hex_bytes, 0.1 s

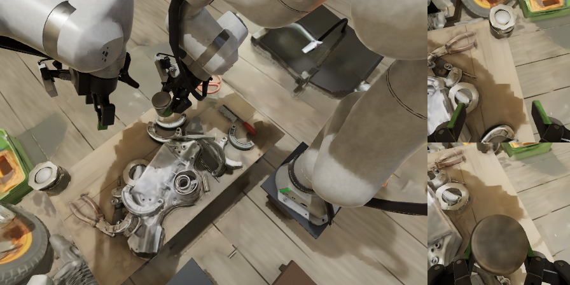R -168 618 394, -68 67 -30, -41 0 91, 64. L -326 522 299, -45 85 -28, -53 0 85, 91. Camera 767, 0 92 39, 100 0 0

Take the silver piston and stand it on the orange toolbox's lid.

800800800800800800BE57FC80180380080080000E
